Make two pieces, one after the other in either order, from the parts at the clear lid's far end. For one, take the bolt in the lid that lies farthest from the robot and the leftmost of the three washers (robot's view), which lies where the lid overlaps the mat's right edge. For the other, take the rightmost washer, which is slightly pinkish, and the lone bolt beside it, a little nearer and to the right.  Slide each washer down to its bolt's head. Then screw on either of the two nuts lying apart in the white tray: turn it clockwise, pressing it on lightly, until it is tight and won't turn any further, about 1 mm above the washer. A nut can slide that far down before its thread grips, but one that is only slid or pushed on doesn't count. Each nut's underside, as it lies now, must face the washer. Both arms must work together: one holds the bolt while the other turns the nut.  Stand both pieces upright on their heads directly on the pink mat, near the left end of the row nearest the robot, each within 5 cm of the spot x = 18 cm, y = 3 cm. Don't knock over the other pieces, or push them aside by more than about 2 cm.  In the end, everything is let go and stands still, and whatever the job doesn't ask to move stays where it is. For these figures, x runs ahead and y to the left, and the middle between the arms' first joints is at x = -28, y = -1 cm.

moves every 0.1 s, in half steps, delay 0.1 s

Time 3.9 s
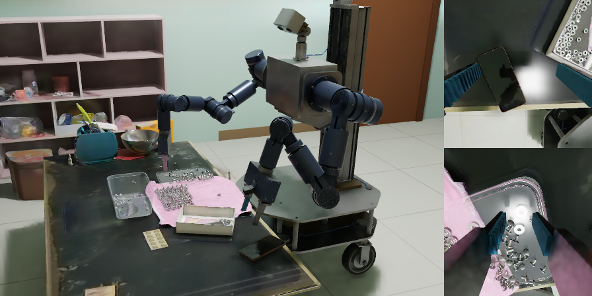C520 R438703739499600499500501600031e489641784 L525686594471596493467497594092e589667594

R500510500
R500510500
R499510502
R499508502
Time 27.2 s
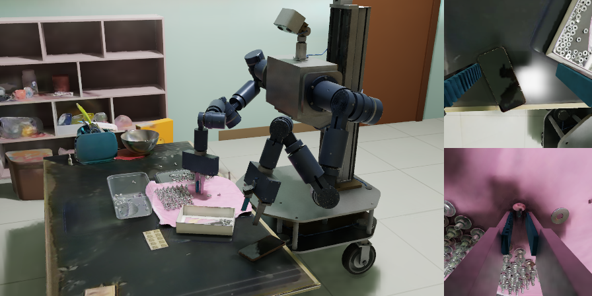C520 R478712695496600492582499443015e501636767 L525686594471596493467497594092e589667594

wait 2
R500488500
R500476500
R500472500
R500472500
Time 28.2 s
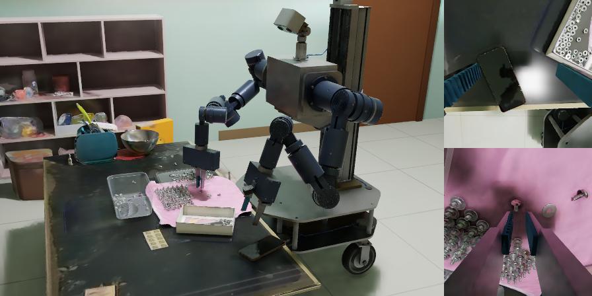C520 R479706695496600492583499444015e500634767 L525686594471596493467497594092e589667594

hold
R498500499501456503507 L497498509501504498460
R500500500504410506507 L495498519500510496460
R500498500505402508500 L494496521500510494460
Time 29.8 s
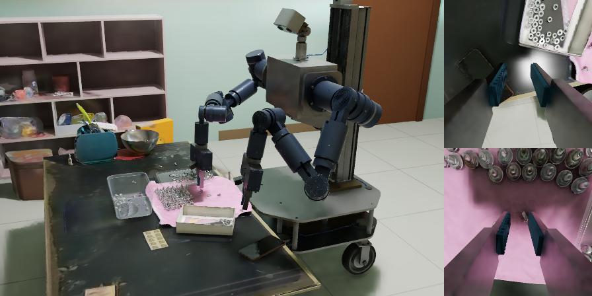C520 R479705695496600492454505589022e496630769 L521684610484599498491501600029e577652584

R502500507481484523500e476568570 L494496523500512494500e481470487
R502504511478490524500e490582573 L494496523500512496500e482464479
R503504510476492523500 L493496519500510496500
R503502510476490523500 L494496521500510494500
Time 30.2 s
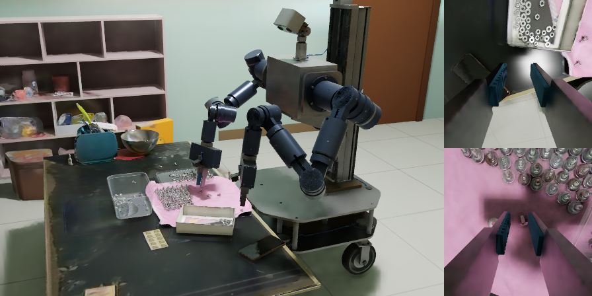C520 R479704695482596477437506578022e492640781 L520683614488599499500501600029e573647582

R502502511478488526500 L494496523500510494500
R502502511478490526500 L494496521500510496500e480468490
R503504510478490524500e513548562 L494496521500510496500e481464487
R500502506489494513500e511530534 L497498509500506496500
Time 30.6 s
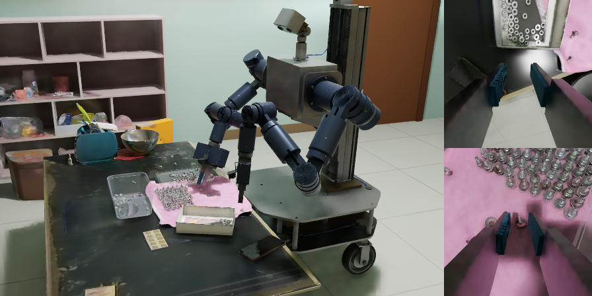C520 R480704697466585459430507571022e492650795 L519683619493600499508501600029e568643583

R502502507489496511500 L496498511500506496500
R502500505483492517500 L496498518500508496500
R504504508488494515500 L497498514501506498500
R502504507489496513500 L498498512501506498500e489486500
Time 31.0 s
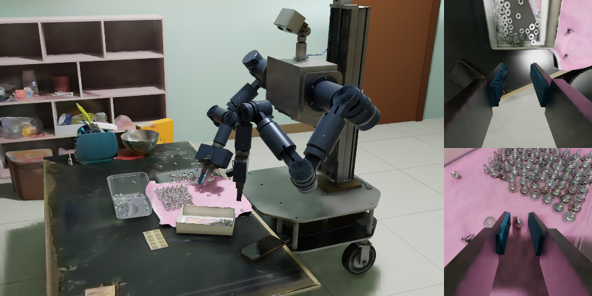C520 R480704698460576449426506567022e494657804 L518682622496600500512501599029e565640584

R502500505486494516500 L497498514500506496500e487484501
R502502505486494514500 L495496513499506497500
R503504503492496510500 L497498509
R500502504493496508500 L497500507501504498500
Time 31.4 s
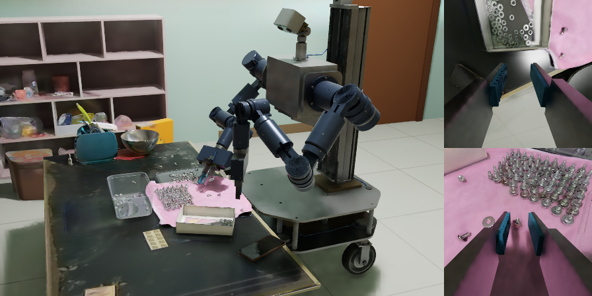C520 R480704699454566441423504564022e497661812 L517682625498600500516501599029e562638585

R501502503490496509500 L497498509501504496500
R500504504489498511500 L498498510499504497500
R503502503492498510500 L499498508499504497500
R503502503493496508500 L497498507
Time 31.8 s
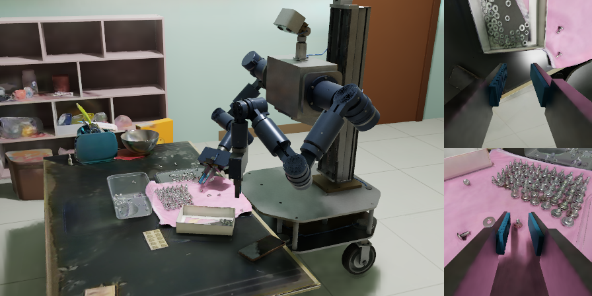C520 R481704699451558435421503561022e499663817 L517682627500600500519501598029e561638586

R501502503494498504500 L499500504500502500500
R499504502493498506500
R502504501490498509500
R501506503490498509500
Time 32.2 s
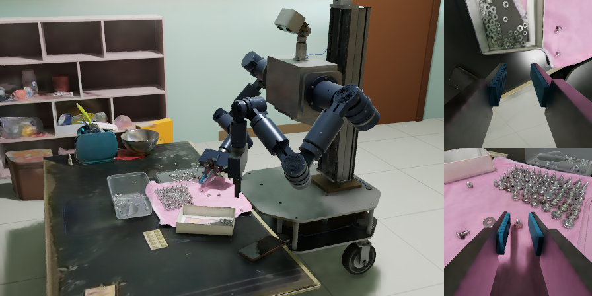C520 R481704700450551431420502560022e501665821 L517681627500600500520500598029e560637587

R501504503492498510500e504504517
R501504503493498508500
R501502503496498505500
R501502503497498503500
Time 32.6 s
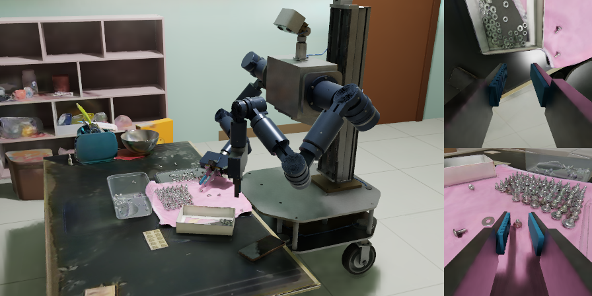C520 R481705700448544427419501559022e503666824 L517681627500600500520500598029e560637587

R500504500494498504500
R500506500494500504500
R502504501494500504500
R502504501496500505500
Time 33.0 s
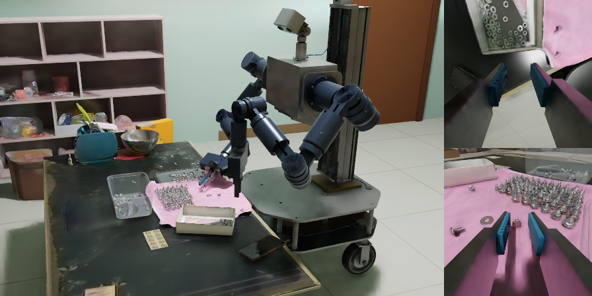C520 R481706700447539425419501558022e505667826 L517681627500600500520500598029e560637587

R502506501496500505500
R501504498494498504500
R500504500494498504500
hold
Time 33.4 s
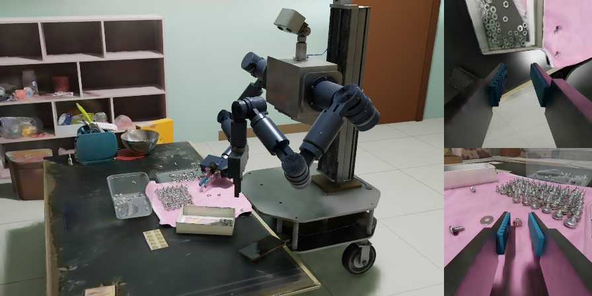C520 R481706700446534423418501558022e506668826 L517681627500600500520500598029e560637587

hold
hold
hold
L496502505e496500505
L484508520503504499500e490502515
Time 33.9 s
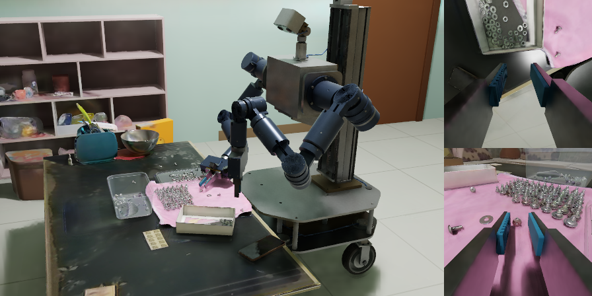C520 R481707700446533423418500558022e507668827 L517682628500600499521500598029e559637588

L472516536505506498500e480506531
L459524553507508498500e473508545
L449530569507512498500e468508558
L447534580504514500500e463508572
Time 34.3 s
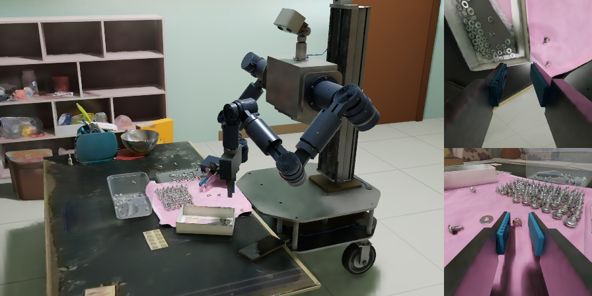C520 R481707700446533423418500558022e507668827 L509686637502600503526496596029e555638595

L446536589504518500500e464506580
L445538597504520500500e465500589
L450538601502520501500e467496594
L456534601502522501500e473492597
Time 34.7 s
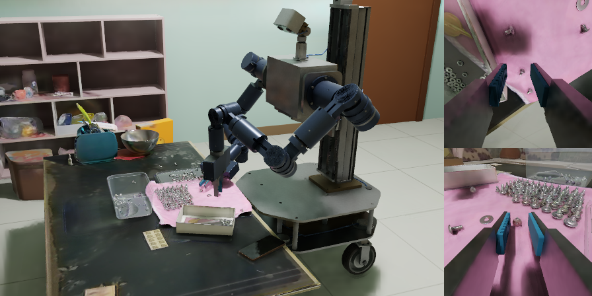C520 R481707700446533423418500558022e507668827 L498694656503600506540493592029e548639613

L464530597499524502500e477486596
L470528593497526503500e482482594
L477524585497526503500e488478589
L485516575497524503500e494478579
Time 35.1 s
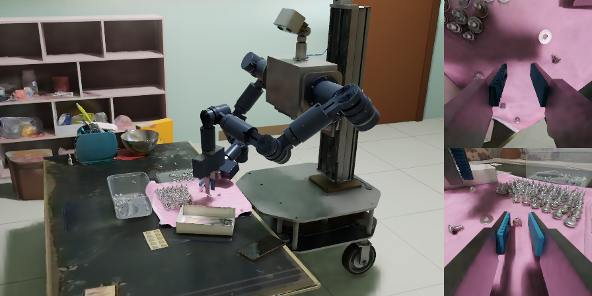C520 R481707700446533423418500558022e507668827 L490702676503600504557495582029e543636633

L490512562495520502500e498478570
L492508550495518502500e498480557
L495504537497514503500e501486539
L499502521499506502500e501494520
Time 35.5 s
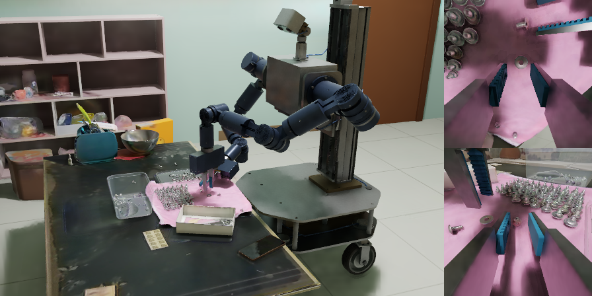C520 R481707700446533423418500558022e507668827 L488704688501600500569499573028e542632647

L499502508e502498507
hold
hold
hold
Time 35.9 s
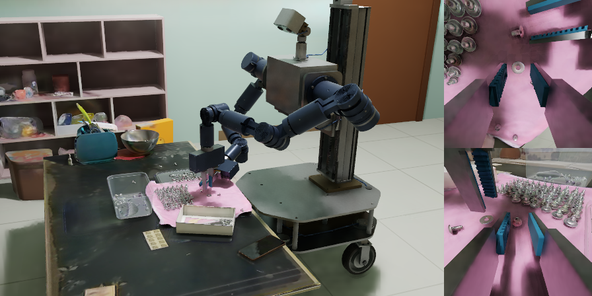C520 R481707700446533423418500558022e507668827 L487704690501600500570500572028e542631649

hold
R501502498
R500502496
R500502496
R497502497
R497504497
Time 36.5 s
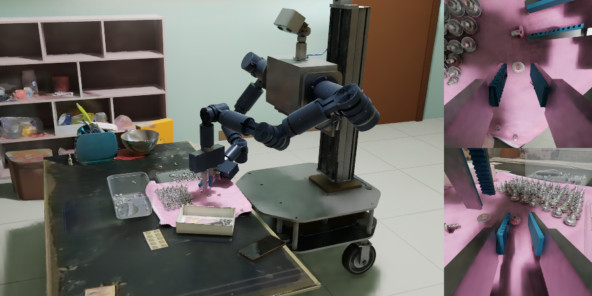C520 R481708701446534423418500558022e507668827 L487704690501600500570500572028e542631649

R500504496
R500502496
R500502496
R498502495
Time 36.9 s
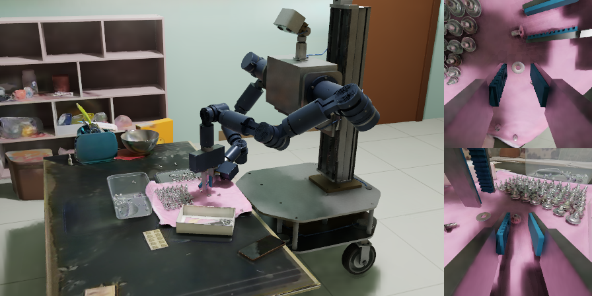C520 R480709700446534423418500558022e507668826 L487704690501600500570500572028e542631649

R497502497
R499502497
R500502496
R500502496
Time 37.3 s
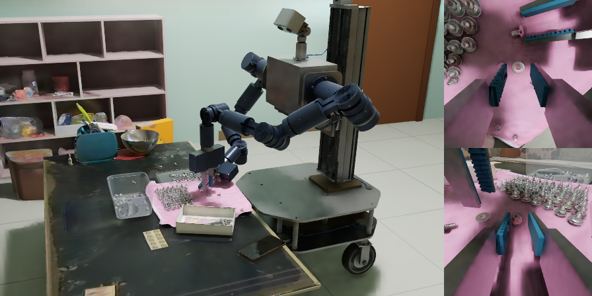C520 R480709699446534423418500558022e507668825 L487704690501600500570500572028e542631649

hold
hold
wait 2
R499502497
R498502495
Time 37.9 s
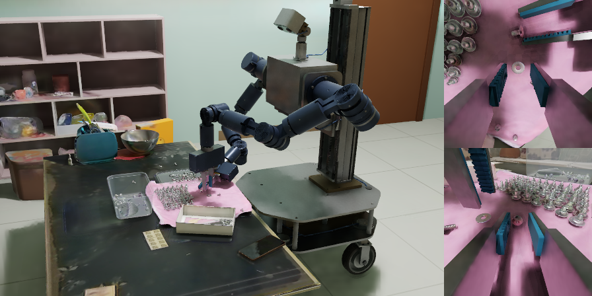C520 R480709699446534423418500558022e507668825 L487704690501600500570500572028e542631649

R498500495
R500500496
R500500500
R500500500
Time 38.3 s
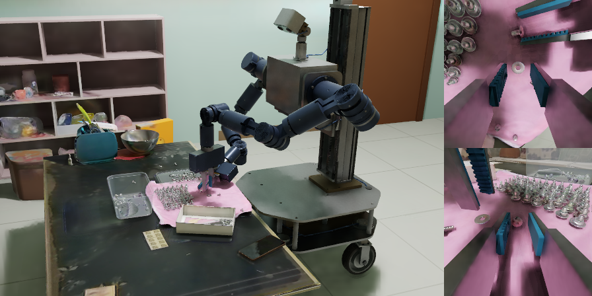C520 R481708698446534423418501557022e507668824 L487704690501600500570500572028e542631649

R499508497
hold
hold
hold
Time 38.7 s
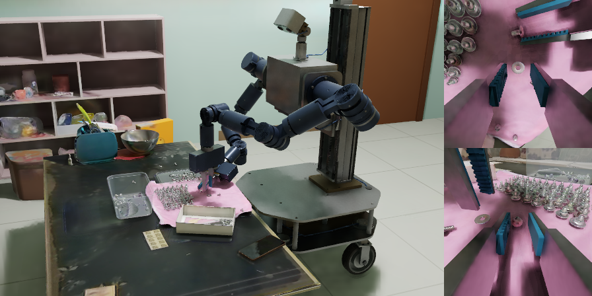C520 R480709698446534423418500558022e507668824 L487704690501600500570500572028e542631649

R498498499508496512500
R501498498517490523500
R501500496510494514500
R500500496
R501502496
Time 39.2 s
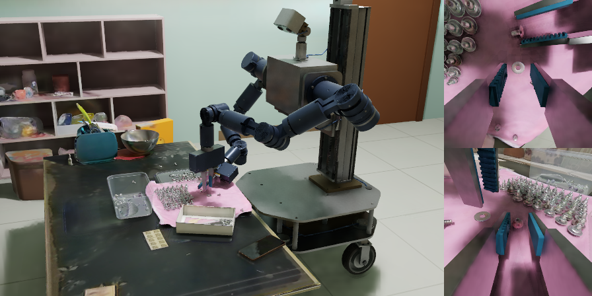C520 R480709698445534423417488554022e505667823 L487704690501600500570500572028e542631649

R501504496
hold
hold
hold
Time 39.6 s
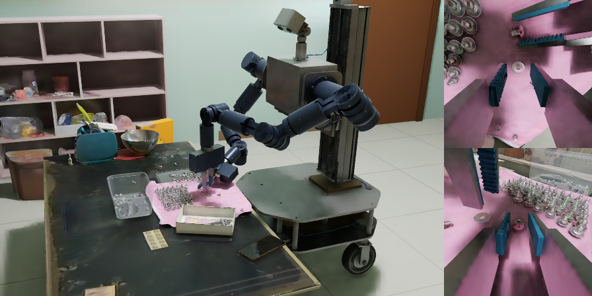C520 R480709697445533423417488554022e505668823 L487704690501600500570500572028e542631649

hold
R499502502
R501504503
R501502503
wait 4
R502504501
R504504501
hold
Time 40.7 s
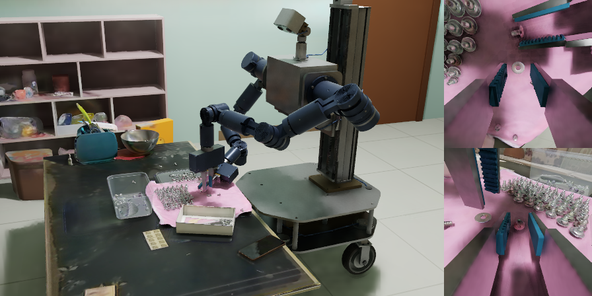C520 R480709697445533423417488554022e505668823 L487704690501600500570500572028e542631649

hold
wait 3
R499502502
R501504503
R502504501
